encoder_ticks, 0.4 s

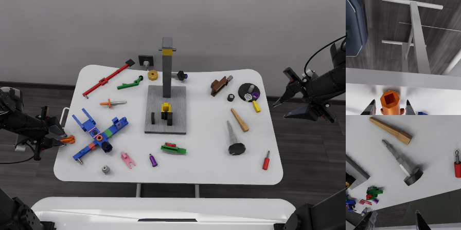R joints -14 100 79 -74 -25 25, 306 -309 187, 1 44 -90, -66 -67 -34, 38. L joints 22 110 51 -34 23 -75, 275 337 19, 6 -39 -92, 99 13 0, 29. Camera 0 -1 700, 48 -2 -88, 1 -100 3
1885,3181,2952,1201,1761,2333,38,2303,3297,2624,1662,2313,1198,29

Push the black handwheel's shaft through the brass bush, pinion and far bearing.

1885,3181,2952,1201,1761,2333,39,2302,3303,2627,1660,2311,1195,0
